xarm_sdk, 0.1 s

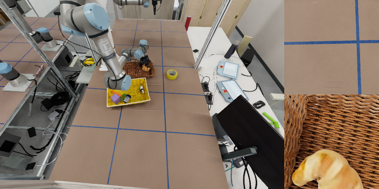R 372 -88 36, 1 0 -100, -92 -40 -1, 46. L 489 865 227, 9 6 -99, -2 -100 -7, 87. Camera 419 -1138 999, -4 57 -82, 100 6 0
right.set_servo_cartesian([372.4, -87.5, 36.1, -179.6, 0.1, -66.6])
right.set_gripper_position(442)
left.set_servo_cartesian([489.4, 864.9, 227.4, -176.2, -5.2, -1.3])
left.set_gripper_position(845)

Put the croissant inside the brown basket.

right.set_servo_cartesian([371.4, -87.4, 34.1, -179.7, 0.1, -66.7])
right.set_gripper_position(728)
